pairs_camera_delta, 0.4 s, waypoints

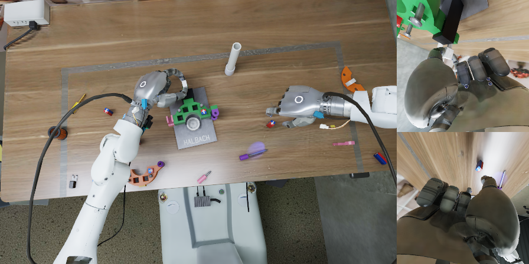R 253 -42 791, -4 14 99, 81 59 -5, 37, tips -56 -138 236, -56 -184 236, -27 -142 136, -6 -143 132, 16 -145 128. L -44 -148 797, 68 -9 72, -27 -95 13, 20, tips -46 155 224, -46 183 226, -21 153 128, -1 156 123, 20 157 118. Camera 888, 0 -16 -99

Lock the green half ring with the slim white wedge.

R: position x=+0 y=+0 z=+0 grip=-1 index index_x=+0 index_y=+0 index_z=+0 | L: position x=+0 y=+3 z=+7 rotation rx=-0.6 ry=-0.3 rz=+0.2 grip=-16 index index_x=+0 index_y=+0 index_z=+0
